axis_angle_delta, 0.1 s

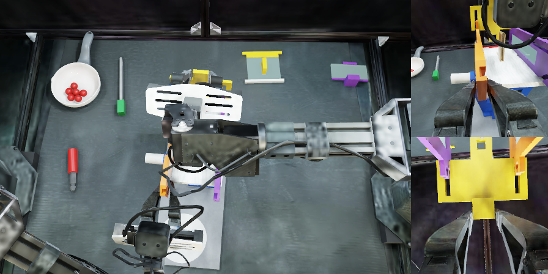R 169 1 255, 77 -6 -64, 8 100 1, 28. L -16 60 171, 99 -7 -15, -7 -100 0, 10. Camera -173 -23 868, 35 2 -94, 2 -100 -1

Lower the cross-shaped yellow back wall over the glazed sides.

right position: -0.3 0.1 -1.2; rotation: -0.63 -0.55 0.55 0.3; gripper: 0.1
left position: 0.1 0.0 0.1; rotation: -0.93 -0.15 0.35 0.3; gripper: 0.0
